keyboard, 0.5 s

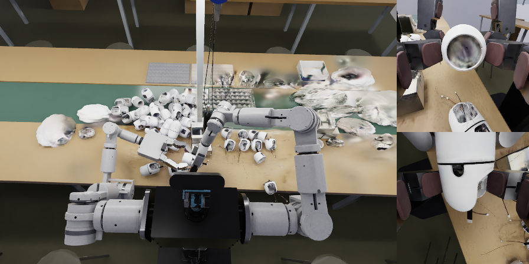R 9 1258 560, -17 98 6, 34 0 94, 45. L -25 1232 575, 94 20 -28, -28 0 -96, 48. Camera 1415, 2 85 52, 100 -2 0

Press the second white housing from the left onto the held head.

R> d3 f1 s2 l1 z32 L> x17
